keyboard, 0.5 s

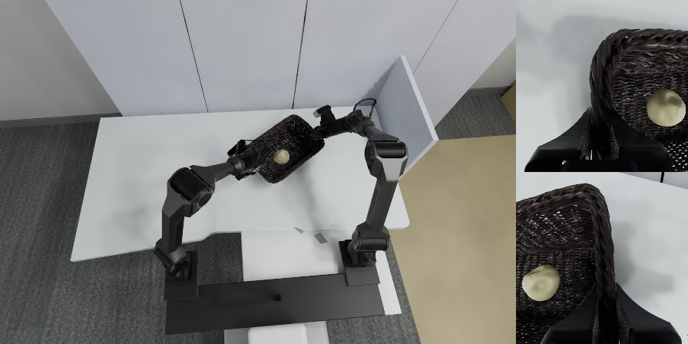R 213 991 685, -56 78 29, 74 30 61, 13. L -23 989 538, 2 91 41, 76 -28 59, 12. Camera 1072, -1 89 46, 100 1 0

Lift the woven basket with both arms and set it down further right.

R> s1 z40 L> w1 z40
